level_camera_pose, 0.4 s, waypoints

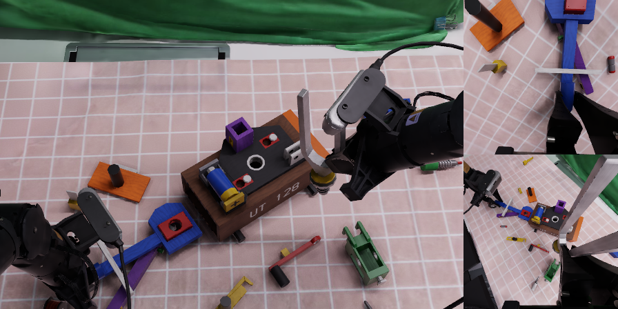R 132 652 365, -49 83 27, 55 6 83, 14. L -207 814 268, 16 98 9, 56 -1 -83, 21. Camera 861, 0 87 49, 100 0 0
R533663341451583527555506583014 L448704317516598509556499417021

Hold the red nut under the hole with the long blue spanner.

R533663341451583527555506583000 L449702318516598511556500417000
